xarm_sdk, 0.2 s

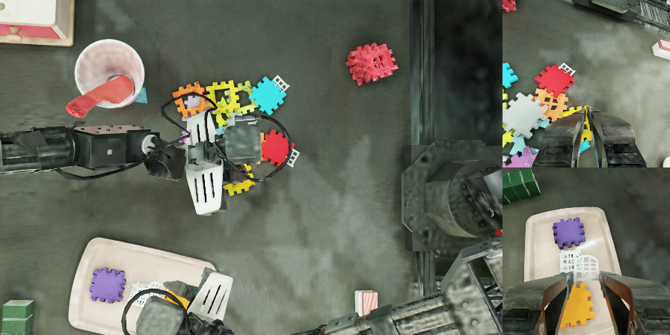R -152 34 77, 24 56 -79, 92 -39 1, 27. L 37 -89 55, -14 -70 -70, -96 -8 28, 0. Camera 13 3 840, 4 -13 -99, 0 -99 13
right.set_servo_cartesian([-152.0, 34.3, 76.8, 179.6, -37.4, 67.4])
right.set_gripper_position(450)
left.set_servo_cartesian([37.4, -89.1, 55.4, 158.2, -41.4, -70.4])
left.set_gripper_position(0)

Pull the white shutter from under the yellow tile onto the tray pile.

right.set_servo_cartesian([-156.5, 48.8, 71.8, 180.6, -37.0, 70.2])
right.set_gripper_position(367)
left.set_servo_cartesian([37.4, -89.1, 55.4, 158.2, -41.4, -70.5])
